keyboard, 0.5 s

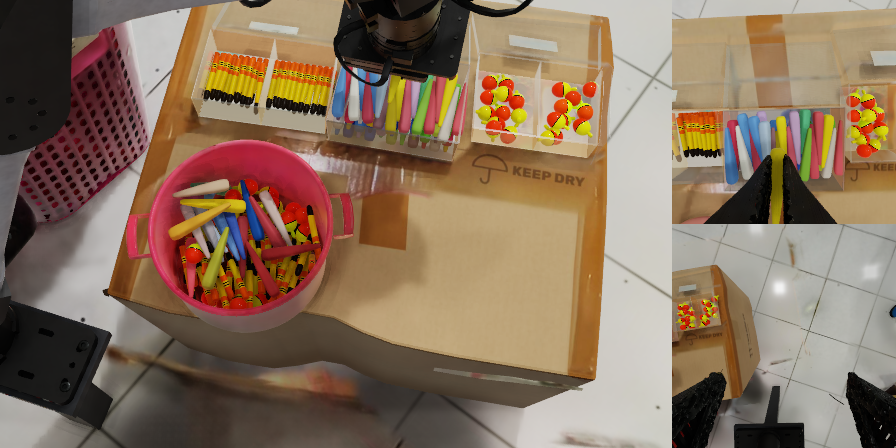R 400 422 258, 15 89 42, 94 -1 -33, 94. L 56 628 436, 6 94 33, 98 1 -22, 10. Camera 720, 0 92 40, 100 0 0

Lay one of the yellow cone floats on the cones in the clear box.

L> f12 x3
